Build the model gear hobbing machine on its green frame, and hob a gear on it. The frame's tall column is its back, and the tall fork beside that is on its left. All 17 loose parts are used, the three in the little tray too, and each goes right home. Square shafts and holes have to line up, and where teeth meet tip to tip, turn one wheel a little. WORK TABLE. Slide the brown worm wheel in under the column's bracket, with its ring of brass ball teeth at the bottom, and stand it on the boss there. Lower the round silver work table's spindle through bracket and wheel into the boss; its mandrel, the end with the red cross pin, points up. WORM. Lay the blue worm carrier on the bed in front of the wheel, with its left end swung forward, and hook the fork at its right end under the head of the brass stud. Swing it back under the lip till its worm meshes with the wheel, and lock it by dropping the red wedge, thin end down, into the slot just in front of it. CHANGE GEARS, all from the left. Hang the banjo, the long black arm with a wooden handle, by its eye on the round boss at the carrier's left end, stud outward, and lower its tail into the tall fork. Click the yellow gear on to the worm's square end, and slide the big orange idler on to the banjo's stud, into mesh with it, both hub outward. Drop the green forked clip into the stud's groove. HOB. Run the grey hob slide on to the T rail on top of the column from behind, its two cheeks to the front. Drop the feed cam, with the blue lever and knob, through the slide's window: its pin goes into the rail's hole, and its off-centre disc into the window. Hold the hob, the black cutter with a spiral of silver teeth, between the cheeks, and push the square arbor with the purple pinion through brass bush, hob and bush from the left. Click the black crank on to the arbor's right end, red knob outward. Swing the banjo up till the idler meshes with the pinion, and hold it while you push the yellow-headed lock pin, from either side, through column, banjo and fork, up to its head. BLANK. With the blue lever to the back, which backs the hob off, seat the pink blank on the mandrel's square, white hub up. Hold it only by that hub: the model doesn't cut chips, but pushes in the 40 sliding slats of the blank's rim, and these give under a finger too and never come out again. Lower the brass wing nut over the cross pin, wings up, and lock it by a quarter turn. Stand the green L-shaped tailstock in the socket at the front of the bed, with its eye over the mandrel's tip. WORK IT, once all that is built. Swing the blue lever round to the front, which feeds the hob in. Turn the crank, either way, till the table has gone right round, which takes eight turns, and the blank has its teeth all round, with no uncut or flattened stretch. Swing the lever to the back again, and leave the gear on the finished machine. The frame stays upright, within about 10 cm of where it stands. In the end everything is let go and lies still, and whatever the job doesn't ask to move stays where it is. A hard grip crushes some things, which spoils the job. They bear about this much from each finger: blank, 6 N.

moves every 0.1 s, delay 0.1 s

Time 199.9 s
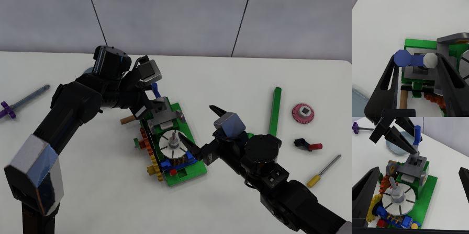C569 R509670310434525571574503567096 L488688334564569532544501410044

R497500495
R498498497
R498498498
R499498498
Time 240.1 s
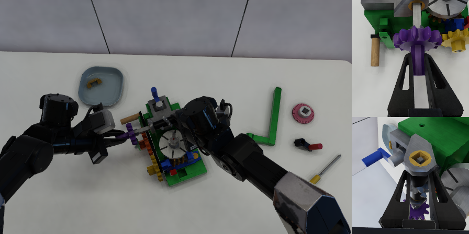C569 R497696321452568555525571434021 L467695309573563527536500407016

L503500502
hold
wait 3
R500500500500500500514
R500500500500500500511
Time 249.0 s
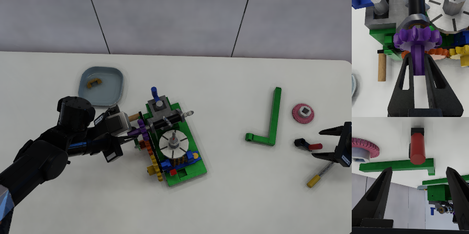C569 R595715310444579526457499410066 L474695312569562536536513408016

L503500501
L503500501
L502500501
L502500501
L503500501
L503500501
L502500501
R492508504500500500486 L502500501
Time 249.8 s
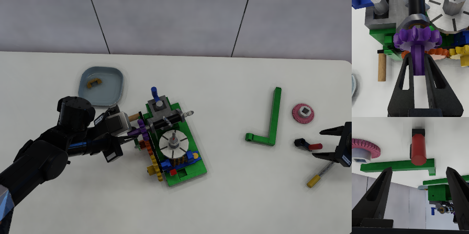C569 R595715310444579526457499410066 L474695312569562536536513408016

R486515508500501499486 L502500501
R486513505499499499492 L503500501
R485511504 L503500501
R488512504 L502500501
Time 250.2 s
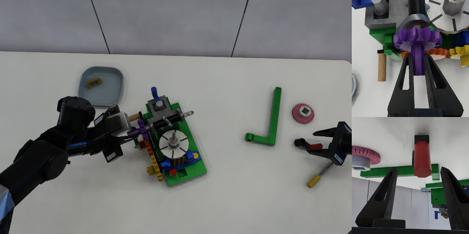C569 R592719313445579527455499411053 L474695312569562536536513408016

R488513503 L502500501
R490511502 L503500501
R492508502 L503500501
R493507501 L502500501
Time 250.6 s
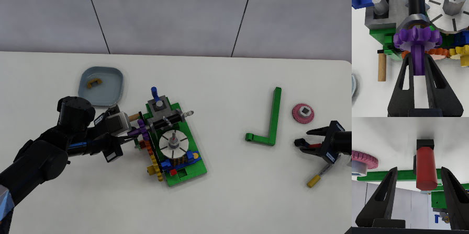C569 R589723315445579527455500411053 L474695312569562536536513408016

R493508501 L502500501
R493508501 L503500501
R493507501 L503500501
R494506501 L502500501
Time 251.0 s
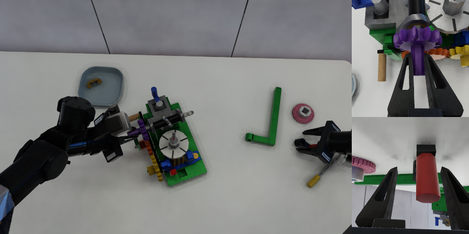C569 R588725315445579527455500411053 L474695312569562536536513408016

R496504500500500500460 L502500501
R497502500500500500460 L502500501
R497501499499499500461 L502500501
R498500500500499500477 L502500501
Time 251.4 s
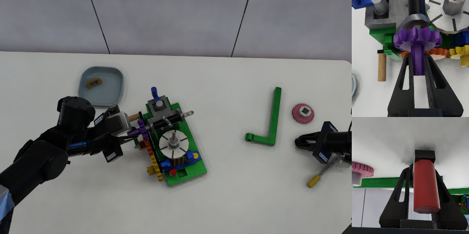C569 R587726315445579527455500411023 L474695312569562536536513408016

R498500500500499500477 L503500501
R498501499500499499477 L503500501
L502500501
L502500501
L503500501
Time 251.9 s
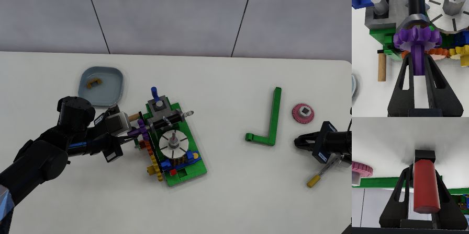C569 R586726315445579527455500411023 L474695312569562536536513408016

L503500501
L502500501
L502500501
L502500501
L503500501
L502500501
L502500501
L502499501
L502500501
L503500501
R500485501 L503500501496501498490
R500471501 L503500500491501496490
R498465506506496499490 L503500500489501494490
R496466509511491498490 L503500500489501494490
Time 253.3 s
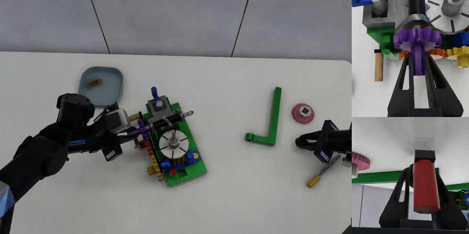C569 R586721315445580525457499410023 L474695312571563531536505407016

R493475509513488498490 L503500500488500495490
R491483511514486499490 L503499500488500495490
R490489510514486499490 L503499500488501494490
R490491510514486498490 L503500500488501494490
